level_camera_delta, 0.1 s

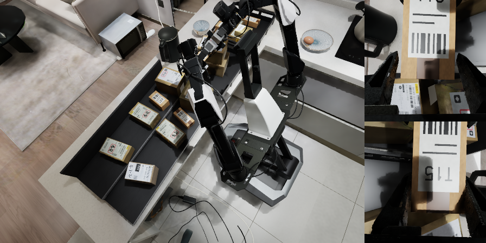R 51 683 707, -68 65 -34, -71 -47 53, 50. L 7 681 646, 10 66 74, 72 47 -51, 64. Camera 929, -10 90 42, 99 11 0

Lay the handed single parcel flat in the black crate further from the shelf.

R501500502500500500457 L500500500500500500501
